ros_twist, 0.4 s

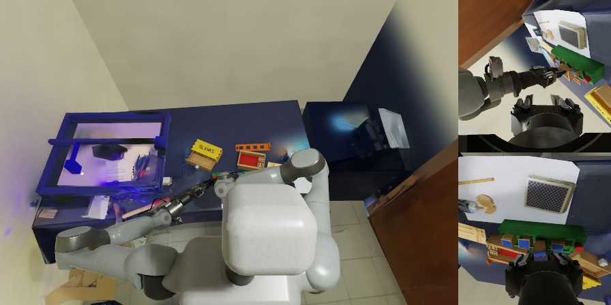R 516 14 79, 58 -10 -81, -6 98 -17, 28. L 433 114 184, 63 -78 -6, 44 42 -80, 45. Camera -87 24 1347, 50 0 -86, -1 -100 -1

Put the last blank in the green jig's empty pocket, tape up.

right_twist: {linear: {x: 0.007, y: 0.012, z: -0.011}, angular: {x: -0.01, y: 0.00, z: 0.01}}
right_gripper: {position: 0.000}
left_twist: {linear: {x: 0.000, y: 0.000, z: 0.000}, angular: {x: 0.00, y: 0.00, z: 0.00}}
left_gripper: {position: 0.045}
